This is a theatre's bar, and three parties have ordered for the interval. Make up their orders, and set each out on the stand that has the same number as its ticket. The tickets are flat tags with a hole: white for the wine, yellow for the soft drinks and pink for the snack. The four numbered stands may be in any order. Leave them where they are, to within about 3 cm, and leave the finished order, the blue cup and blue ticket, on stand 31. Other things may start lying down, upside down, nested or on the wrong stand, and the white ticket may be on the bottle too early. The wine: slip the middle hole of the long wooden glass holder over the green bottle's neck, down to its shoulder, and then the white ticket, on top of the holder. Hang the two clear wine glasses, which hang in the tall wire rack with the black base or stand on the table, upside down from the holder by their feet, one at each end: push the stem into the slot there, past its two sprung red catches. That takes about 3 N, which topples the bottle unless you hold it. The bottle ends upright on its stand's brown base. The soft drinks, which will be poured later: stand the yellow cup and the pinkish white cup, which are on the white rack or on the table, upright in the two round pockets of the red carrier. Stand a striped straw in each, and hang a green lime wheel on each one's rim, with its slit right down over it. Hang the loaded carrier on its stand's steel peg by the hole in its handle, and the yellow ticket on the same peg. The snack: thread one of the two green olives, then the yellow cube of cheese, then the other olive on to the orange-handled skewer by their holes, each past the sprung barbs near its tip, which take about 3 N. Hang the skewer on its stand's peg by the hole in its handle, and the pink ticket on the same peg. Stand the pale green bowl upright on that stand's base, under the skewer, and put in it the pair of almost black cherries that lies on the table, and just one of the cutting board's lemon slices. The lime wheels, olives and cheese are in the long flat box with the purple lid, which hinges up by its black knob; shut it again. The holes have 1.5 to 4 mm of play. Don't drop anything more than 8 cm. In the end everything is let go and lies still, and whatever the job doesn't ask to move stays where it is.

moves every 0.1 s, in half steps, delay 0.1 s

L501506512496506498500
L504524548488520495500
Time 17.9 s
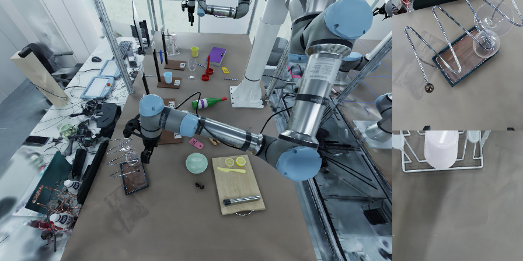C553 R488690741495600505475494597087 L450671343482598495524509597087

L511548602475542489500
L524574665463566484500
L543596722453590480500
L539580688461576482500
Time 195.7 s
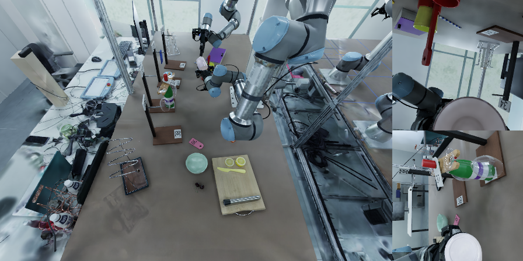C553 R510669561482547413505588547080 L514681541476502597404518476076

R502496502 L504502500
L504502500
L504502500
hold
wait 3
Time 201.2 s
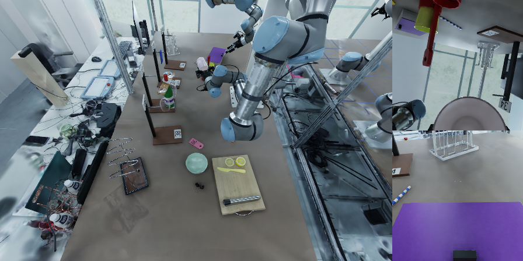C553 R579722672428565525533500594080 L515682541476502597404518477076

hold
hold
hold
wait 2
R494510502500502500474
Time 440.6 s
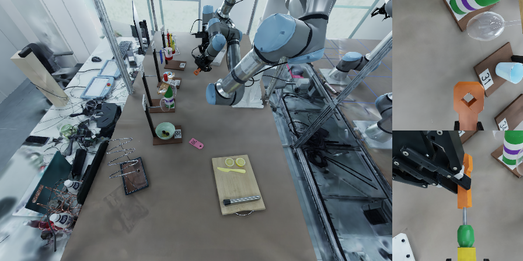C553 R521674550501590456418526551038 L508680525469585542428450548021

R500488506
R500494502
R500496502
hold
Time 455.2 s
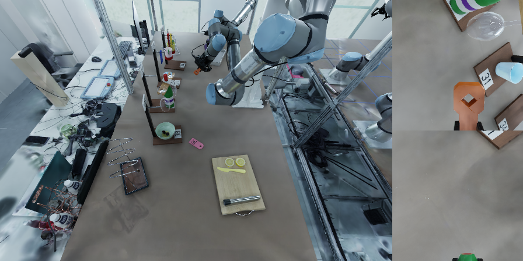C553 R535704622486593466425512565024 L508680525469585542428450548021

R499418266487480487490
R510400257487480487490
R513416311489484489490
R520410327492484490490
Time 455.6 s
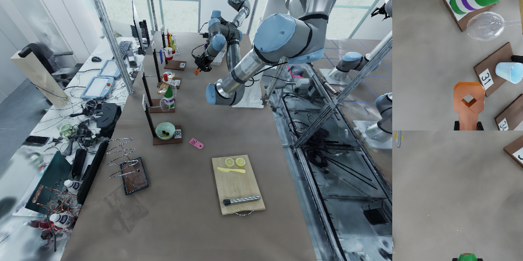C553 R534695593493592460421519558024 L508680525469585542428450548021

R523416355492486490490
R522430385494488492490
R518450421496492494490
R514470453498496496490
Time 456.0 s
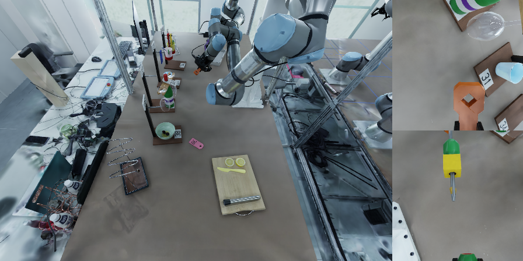C553 R536685575499590457419524553024 L508680525469585542428450548021

R509484476
R505492488
R504498496
R502500498
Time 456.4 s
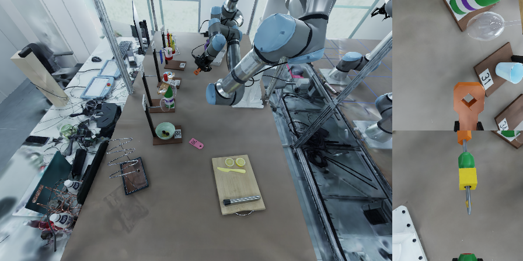C553 R537682571501590456418526551024 L508680525469585542428450548021

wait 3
R496500494
R489502489498498502490
R485502485
R481504483
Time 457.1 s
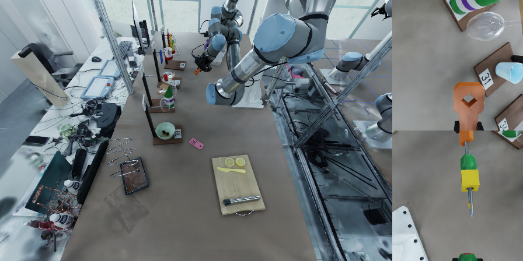C553 R537682570501590456418526551024 L508680525469585542428450548021

R481502483
R481502483
R483502487
R485502489
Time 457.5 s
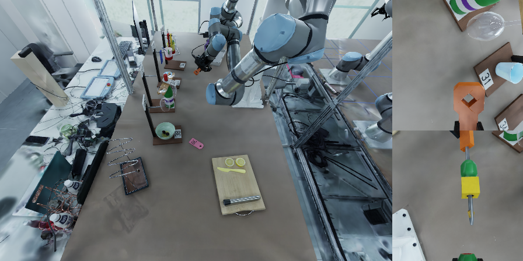C553 R535682567501590455418526550024 L508680525469585542428450548021

R486502491
R488502491498500500490
R488502491
R488502491
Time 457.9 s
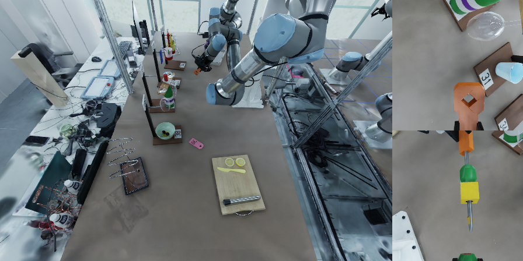C553 R534682566501589455417526550024 L508680525469585542428450548021

R488500491
R490500493
R490500494
R490502494
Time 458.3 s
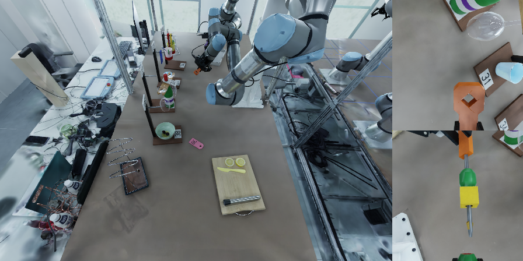C553 R533682565501589455417526550024 L508680525469585542428450548021

R490502494500500502490
R492502494
R492502496
R492502496
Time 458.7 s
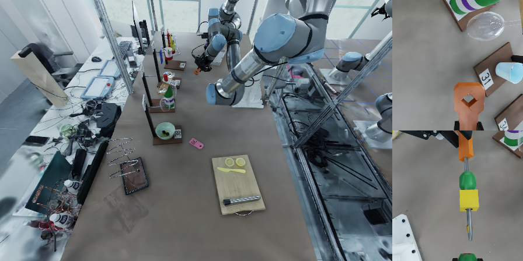C553 R532682564501589454417526550024 L508680525469585542428450548021

R492502496
R492502494
R492502494
R492502496
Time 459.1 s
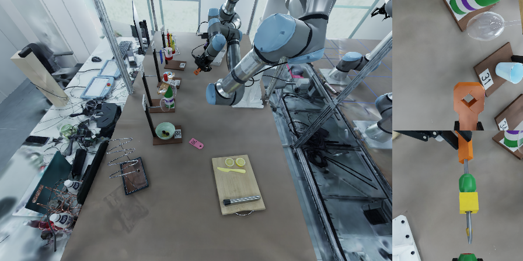C553 R532682563500589454417526550024 L508680525469585542428450548021

R492502498
R494502498
R494502500
R496502500
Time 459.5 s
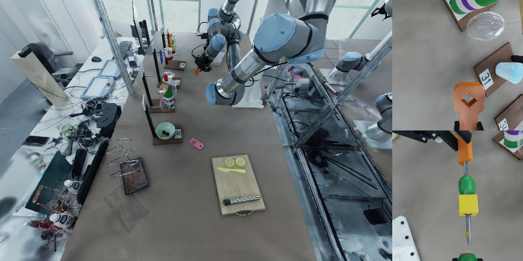C553 R531682563500589454417526550024 L508680525469585542428450548021

hold
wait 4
R500500500498498500490
hold
hold
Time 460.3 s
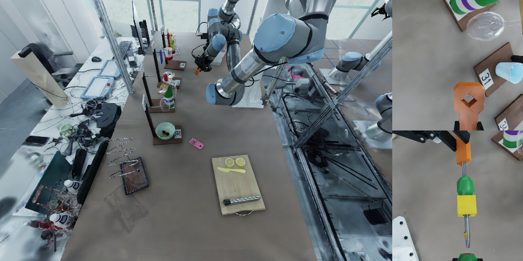C553 R531683563500589454417526550024 L508680525469585542428450548021

R500502500
hold
R500502498
hold
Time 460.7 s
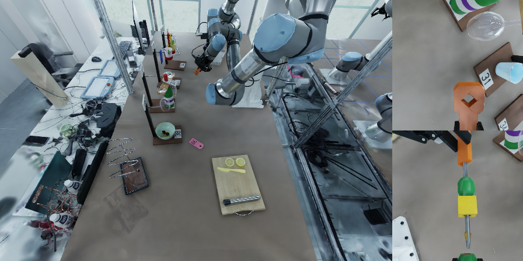C553 R531683562501589454417526549024 L508680525469585542428450548021

R500502498
hold
R500502498
R500502496
R500502496
R500502496498500502490
hold
R498502498
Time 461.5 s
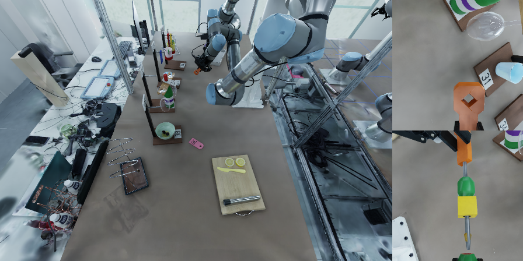C553 R530683562500589454417526549024 L508680525469585542428450548021

hold
hold
R498502500
R500502500
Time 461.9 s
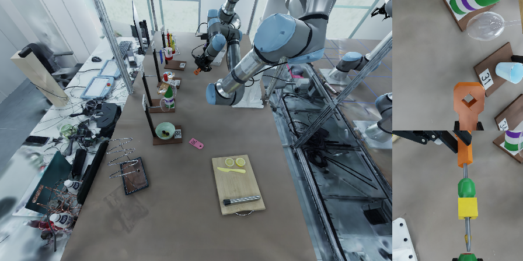C553 R530683562500588453416526549024 L508680525469585542428450548021

hold
R500502500
R500502498
R498502496
R498502494
R498500494
R496500492
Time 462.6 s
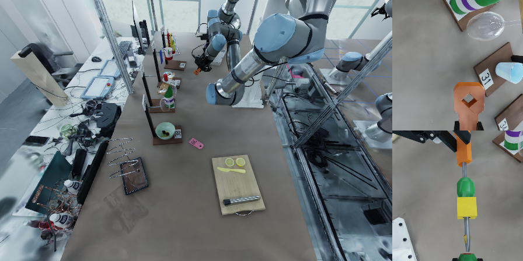C553 R530684562500588453417526549024 L508680525469585542428450548021

R496498492
R496498492
R496498492
R496498492
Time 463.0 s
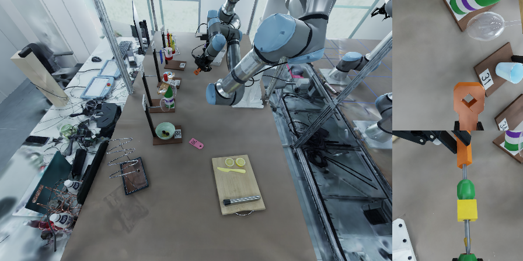C553 R530684561500588453417526549024 L508680525469585541428450548021

R496498492
R496498492
R496498494
R496498494
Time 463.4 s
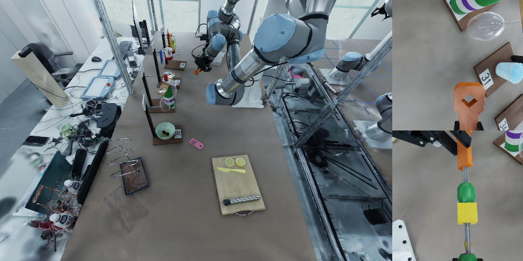C553 R529684560500588453417526549024 L508680525469585541428450548022

R498498496
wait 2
R491498488
R487496479
R480496469
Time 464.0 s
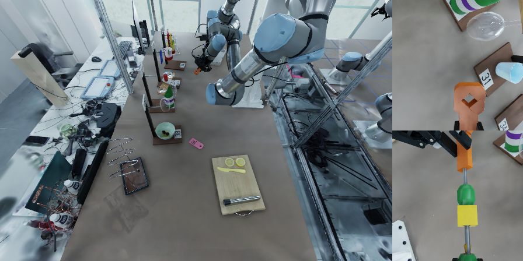C553 R529684559500588453417526549024 L508680525469585542428450548022

R478496463
R480496469
R480496467
R478496465
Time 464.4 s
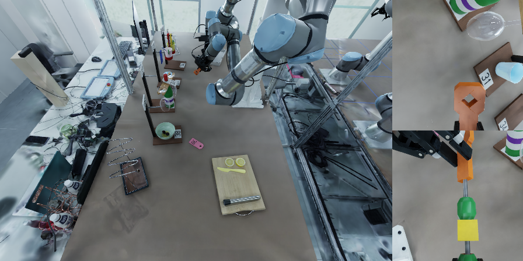C553 R526684555500588453417526549024 L508680525469585542428450548022

R478496463
R476496461
R480496467
R485498477498498500514
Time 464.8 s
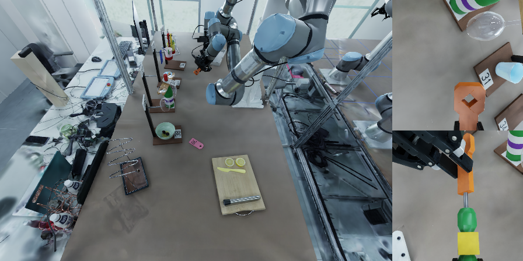C553 R524683551500588453417526549024 L508680525469585542428450548022

R491498486498498500514
R496498492500498500514
R498498496500500500514
R498498498500500500508
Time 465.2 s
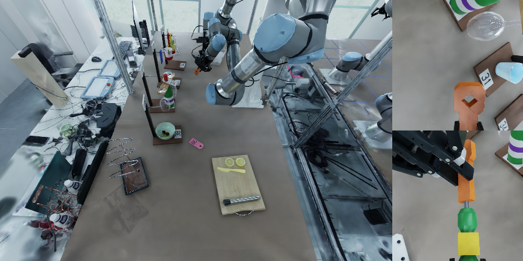C553 R523683549500588453416526548034 L508680525469585542428450548022

hold
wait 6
R500482510
R501462522
R502442532
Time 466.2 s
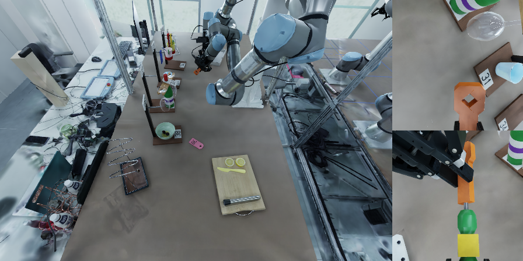C553 R522682549500588453416526548038 L508680525469585542428450548022

R502428538
R502442532
R501458522
R501476514
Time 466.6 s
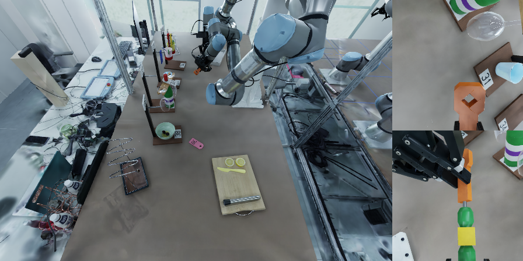C553 R522675553500588453416526548038 L508680525469585542428450548022

R500488506
R500494504
hold
hold
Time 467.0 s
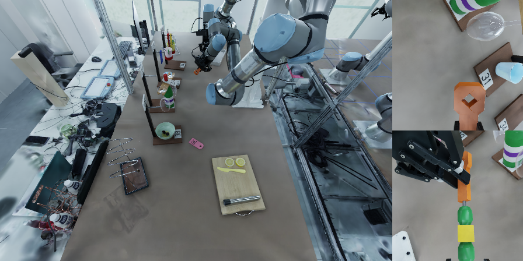C553 R522673554500588453416526548038 L508680525469585542428450548022

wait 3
R494506508502502500500
R480524535510506498500
R458548576522512493500
R432574631535520486500
R413598690549530480500
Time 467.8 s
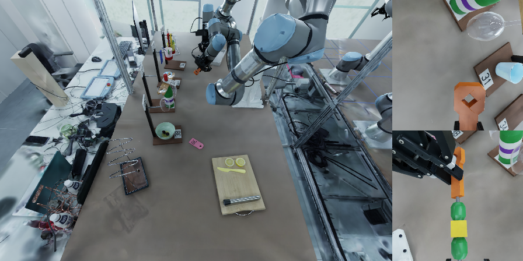C553 R520675558500590456418525551038 L508680525469585542428450548022

R404610749559540471500
R424588710547534476500
R430584750551542469500
R444578785554552461500
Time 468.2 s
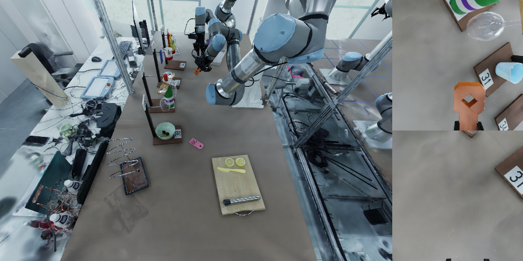C553 R510687582504597476428520566038 L508680525469585542428450548022

R459558734542544468500
R475552774546554460500
R488534703533542470500
R504528744534552462500
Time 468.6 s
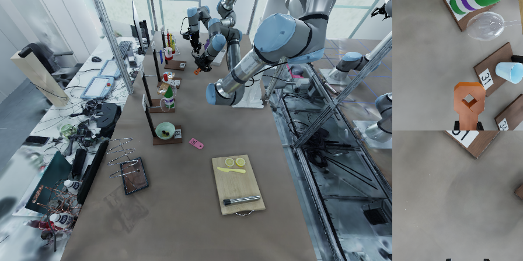C553 R504695613515599493445514582038 L508680525469585542428450548022

R527518773534564454500
R527512725526554463500
R550500742526566457500
R570490741522572453500
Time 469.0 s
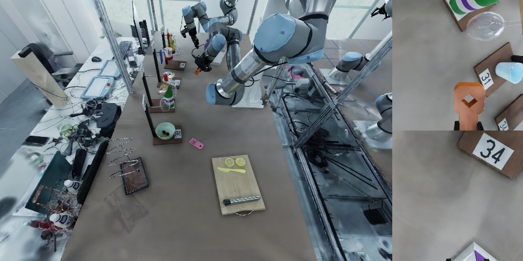C553 R505698643531595502467509594038 L508680525469585542428450548021

R588480744520582449500
R575480687514566461500
R582474668508566464500
R583472644504564466500
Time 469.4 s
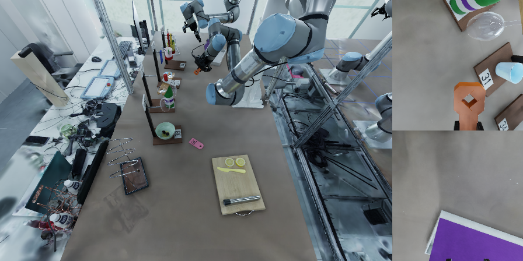C553 R514696670548588498497504600038 L508680525469585542428450548021

R584472628502564468500
R575474606501558472500
R560478577501544480500
R539486550499530486500
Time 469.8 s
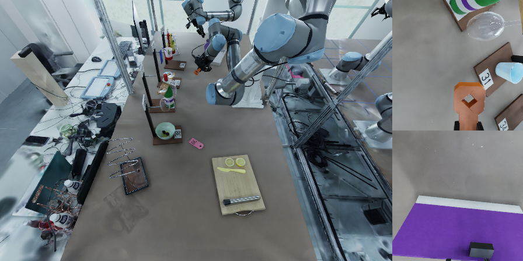C553 R523692686557581485523501597038 L508680525469585542428450548021

R523492529500518492500
R513496515500508496500
R506500508
R502500504
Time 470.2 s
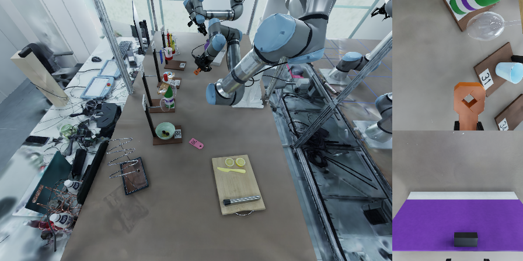C553 R527691690559578480532500595038 L508680525469585542428450548021

hold
hold
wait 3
R502512498500500500516
R504524498500500500516
